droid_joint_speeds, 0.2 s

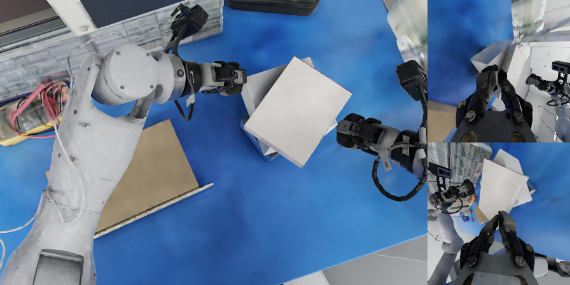R joints -153 -24 143 -140 42 32 18, 330 -265 207, 62 41 -66, -33 -63 -70, 0. L joints 32 -89 -47 -61 6 12 -67, 479 -132 181, 0 -81 -59, -27 -57 78, 0. Camera 230 0 887, 20 -6 -98, -30 -95 0

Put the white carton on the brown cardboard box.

[-0.01, -0.25, -0.02, -0.01, 0.19, 0.03, 0.01, 1.00, -0.14, -0.22, 0.01, 0.33, -0.01, -0.07, 0.04, 1.00]
